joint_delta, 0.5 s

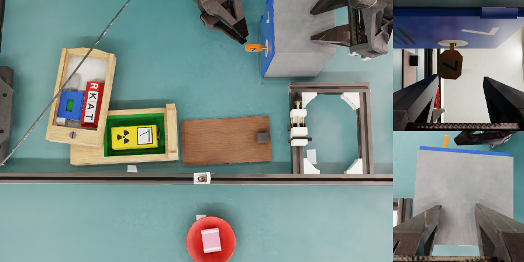R joints -39 -23 48 39 40 -65, 133 -174 162, 0 62 -78, 100 1 2, 31. L joints 37 56 -14 -90 91 42, 144 -57 92, -80 -60 0, -1 2 100, 43. Camera -162 14 804, 18 1 -98, 1 -100 -1

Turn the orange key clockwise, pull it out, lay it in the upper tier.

R500513517518483476499 L478509498490488499501
